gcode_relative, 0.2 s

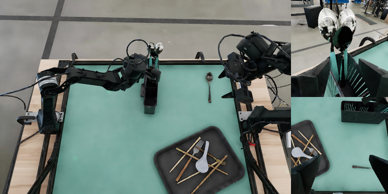R 78 -266 296, -1 53 -85, 100 0 -2, 80. L 280 4 147, 75 -53 -40, -53 -84 11, 45. Camera -298 21 1016, 42 0 -91, 0 -100 -1

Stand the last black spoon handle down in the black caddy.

T2 G91 G1 X-4.5 Y3.0 Z4.6 A0.1 B0.0 C-0.1 S50.2
